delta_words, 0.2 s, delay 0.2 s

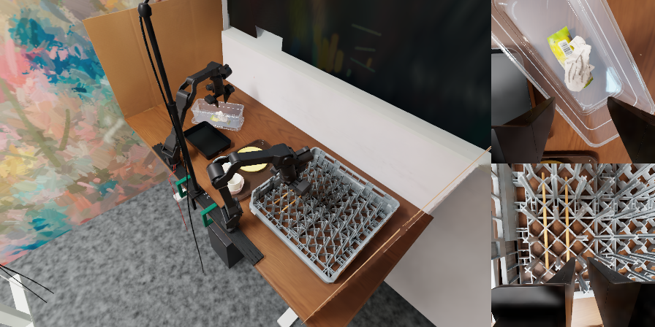R 202 921 685, 28 95 10, 63 -10 -77, 13. L -150 944 1329, 4 100 7, 76 -8 65, 56. Camera 1100, 0 75 67, 100 0 0

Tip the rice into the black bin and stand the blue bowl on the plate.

R right 0 close 1 L right 11 up 2 near 89 tipaway 7 cw 28 tipright 2 close 1
